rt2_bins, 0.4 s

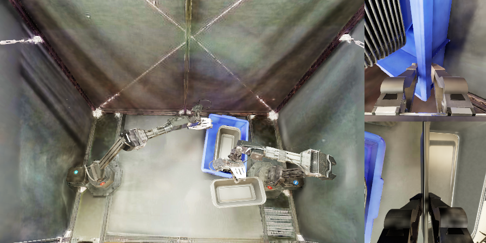R -41 -252 199, -51 -6 -86, -85 -7 52, 7. L 305 -146 77, 24 -63 -74, 16 78 -61, 16. Camera -237 15 1239, 44 0 -90, 2 -100 1

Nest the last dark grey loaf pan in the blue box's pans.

0 161 124 146 128 125 32 255 128 128 128 128 128 128 255
